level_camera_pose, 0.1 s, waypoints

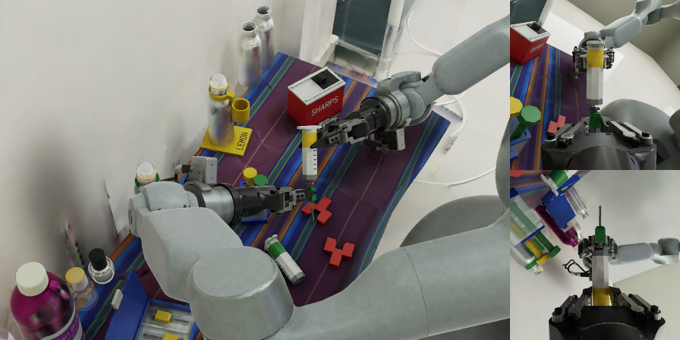R 94 877 756, -73 -27 -63, 66 -54 -52, 25. L 90 931 693, 76 46 47, 65 -56 -51, 15. Camera 1068, 0 78 62, 100 0 0
R524719439427473437566446448025 L523733423576546547565444449015

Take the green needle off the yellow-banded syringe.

R523719439427473437566446447000 L522738417574551543567447447000
